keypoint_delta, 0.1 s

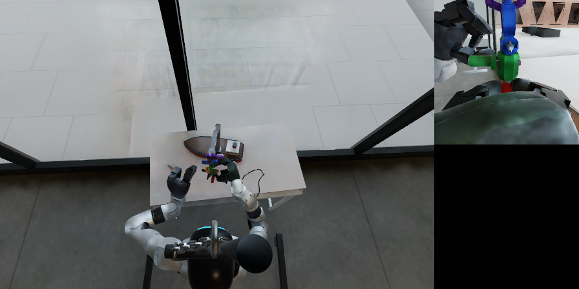R -10 871 294, -98 6 19, 19 0 98, 12, tips -28 77 130, -23 90 127, -57 44 58. L -82 822 277, 61 11 78, 14 -99 3, 27, tips 23 59 122, 23 90 125, 50 34 46. Camera 1100, 1 91 42, 100 -1 0

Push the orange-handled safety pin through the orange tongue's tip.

R500499499502503514498503490t500500500i500500500 L490499497491529510477539499t500501500i500500500
